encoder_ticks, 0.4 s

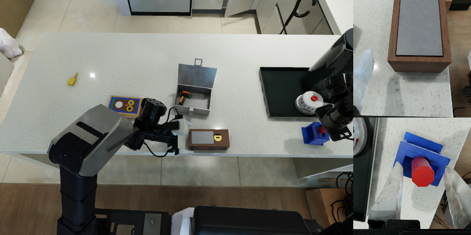R joints -5 113 -78 45 -19 69, 344 -411 83, 8 -32 -94, -96 -28 1, 41. L joints -26 121 -46 -30 -48 44, 303 42 47, 4 -87 -49, -100 -4 -1, 94. Camera 72 74 691, 43 2 -90, 4 -100 0
1987,3336,1158,2559,1834,2828,41,1753,3429,1528,1711,1498,2553,94

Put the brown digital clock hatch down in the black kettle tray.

1991,3315,1068,2660,1831,2830,42,1724,3469,1510,1671,1515,2529,94
